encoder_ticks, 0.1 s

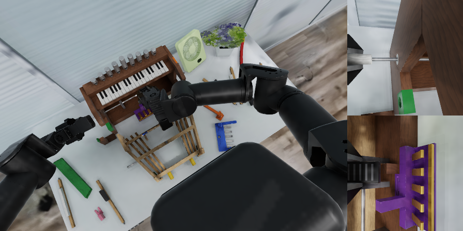R joints -49 -28 75 -94 87 -15 67, 524 -47 108, 70 0 -71, 0 100 0, 31. L joints -75 56 -106 -91 19 14 -22, 535 233 94, 43 -37 -82, -89 0 -46, 16. Camera 163 28 848, 26 -16 -95, -52 -85 0
1493,1731,2902,978,3036,1873,2813,31,1199,2681,847,1014,2269,2203,1797,16

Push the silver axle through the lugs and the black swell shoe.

1493,1731,2902,978,3036,1873,2813,29,1200,2675,851,1008,2270,2210,1801,0
